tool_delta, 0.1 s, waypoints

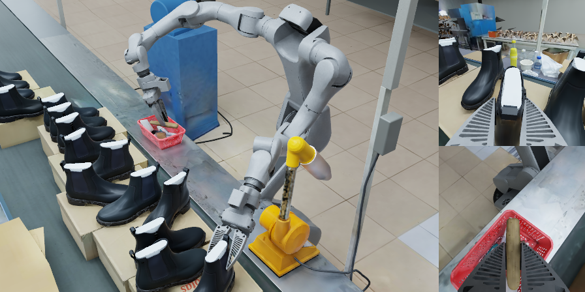R -256 1191 1944, 31 94 -11, -25 -3 -97, 29. L -1 1077 981, -41 47 -78, -88 1 47, 54. Camera 1312, 0 56 83, 100 0 0

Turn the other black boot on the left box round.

R474479513501499502490 L502505501499500500459
